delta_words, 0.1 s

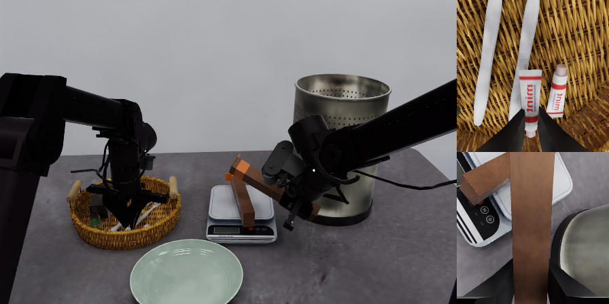R 131 439 708, -18 75 64, 50 -49 71, 23. L -208 510 726, -2 100 -3, 97 2 -23, 11. Camera 545, 0 42 91, 100 0 0

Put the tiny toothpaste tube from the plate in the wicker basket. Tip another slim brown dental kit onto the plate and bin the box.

R left 2 up 7 near 8 tipaway 8 ccw 9 tipright 3 close 5 L down 6 near 1 tipright 1 open 9
